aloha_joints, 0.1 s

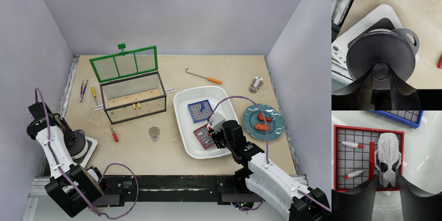R joints 26 45 14 -13 5 -12, 214 -222 50, 69 25 -68, 51 -83 21, 36. L joints 36 63 50 -56 1 1, 164 426 121, 28 20 -94, 59 -81 0, 26. Camera -150 22 976, 47 0 -88, -1 -100 0
[0.633, 1.101, 0.866, -0.981, 0.009, 0.010, 0.30, 0.457, 0.777, 0.250, -0.219, 0.079, -0.212, 0.41]

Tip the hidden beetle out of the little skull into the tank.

[0.633, 1.101, 0.866, -0.981, 0.009, 0.010, 0.00, 0.457, 0.777, 0.250, -0.218, 0.079, -0.212, 0.36]
